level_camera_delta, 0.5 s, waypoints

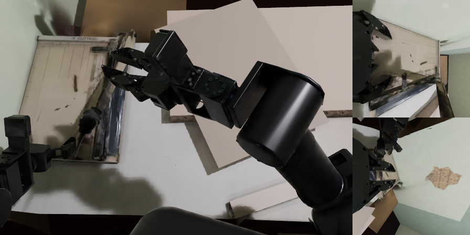R -126 513 308, -81 34 48, 49 -8 87, 0. L -351 828 255, 4 76 65, 100 0 -7, 82. Camera 838, 0 94 35, 100 0 0

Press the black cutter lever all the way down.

R434523432499484491500
